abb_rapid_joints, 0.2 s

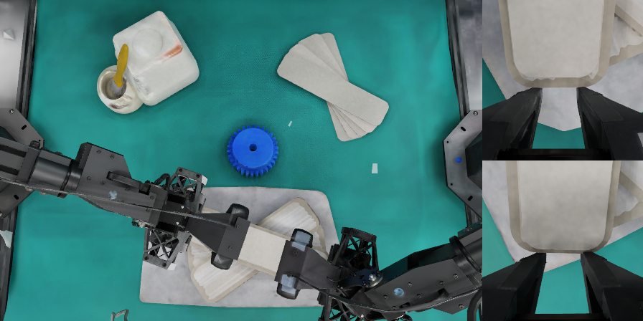R joints 34 11 21 -8 53 56, -195 -147 76, 7 11 -99, 96 -29 3, 25. L joints -16 12 22 -2 49 4, -112 97 73, -5 -11 -99, -94 33 1, 25. Camera -153 3 811, 20 0 -98, 1 -100 0
T_ROB_R: MoveAbsJ [33.6,11.3,20.9,-7.8,53.3,55.7], vmax, fine, tool0;
T_ROB_R: g_MoveTo 25.4;
T_ROB_L: MoveAbsJ [-16.2,11.6,22.2,-1.6,49.3,4.1], vmax, fine, tool0;
T_ROB_L: g_MoveTo 25.0;

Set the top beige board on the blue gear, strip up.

T_ROB_R: MoveAbsJ [25.6,6.3,26.2,-7.8,50.0,45.6], vmax, fine, tool0;
T_ROB_R: g_MoveTo 24.5;
T_ROB_L: MoveAbsJ [-12.1,9.6,23.7,-1.7,48.1,3.7], vmax, fine, tool0;
T_ROB_L: g_MoveTo 24.5;
